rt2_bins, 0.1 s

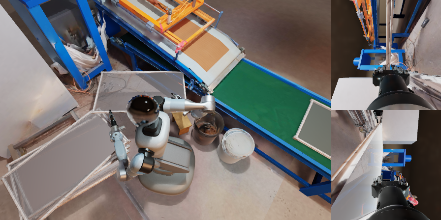R -54 -525 620, 85 -53 -2, 2 0 100, 60. L 503 -301 526, 53 -85 0, 0 0 -100, 27. Camera -175 440 1947, 10 -51 -85, -98 -18 0

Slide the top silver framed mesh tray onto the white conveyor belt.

0 148 144 128 128 129 132 97 128 128 128 128 128 128 255
